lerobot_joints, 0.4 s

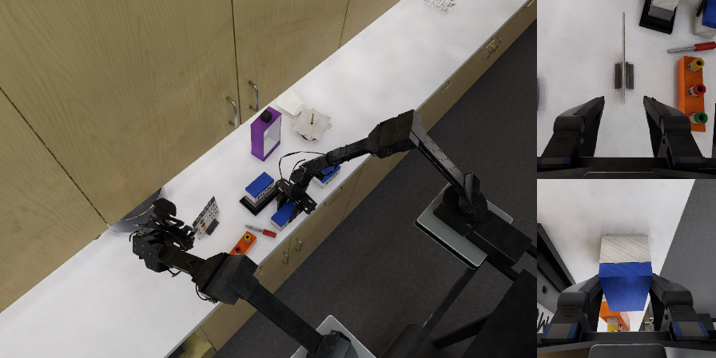R joints 28 48 2 39 36 83, 399 8 26, -3 40 -91, -100 -4 1, 45. L joints 14 53 -27 -47 75 107, 549 287 129, 10 -70 -71, -97 -24 9, 45. Camera 29 487 1264, 35 -37 -86, -71 -70 1
{"right_j1.pos": 28.0, "right_j2.pos": 47.8, "right_j3.pos": 2.4, "right_j4.pos": 39.2, "right_j5.pos": 35.5, "right_j6.pos": 83.2, "right_grip.pos": 69, "left_j1.pos": 14.2, "left_j2.pos": 52.7, "left_j3.pos": -27.5, "left_j4.pos": -47.1, "left_j5.pos": 74.8, "left_j6.pos": 106.6, "left_grip.pos": 70}

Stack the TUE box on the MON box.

{"right_j1.pos": 27.8, "right_j2.pos": 43.2, "right_j3.pos": 2.3, "right_j4.pos": 35.6, "right_j5.pos": 39.3, "right_j6.pos": 87.6, "right_grip.pos": 54, "left_j1.pos": 14.2, "left_j2.pos": 52.7, "left_j3.pos": -27.5, "left_j4.pos": -47.1, "left_j5.pos": 74.8, "left_j6.pos": 106.6, "left_grip.pos": 70}
